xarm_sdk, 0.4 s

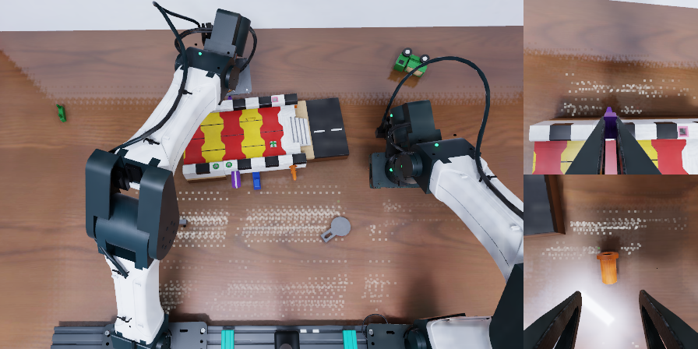R 330 -211 72, 29 0 -96, 2 -100 1, 52. L 525 123 128, 55 6 -84, 10 -99 0, 10. Camera 54 30 794, 35 2 -93, 0 -100 -2
right.set_servo_cartesian([330.4, -210.8, 71.9, 179.4, -17.1, 1.1])
right.set_gripper_position(483)
left.set_servo_cartesian([525.4, 123.0, 128.2, -180.0, -33.3, 5.8])
left.set_gripper_position(98)

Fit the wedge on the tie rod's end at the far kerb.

right.set_servo_cartesian([330.5, -210.8, 71.9, 179.5, -17.1, 1.1])
right.set_gripper_position(487)
left.set_servo_cartesian([524.7, 124.0, 113.4, -179.8, -32.8, 5.7])
left.set_gripper_position(0)
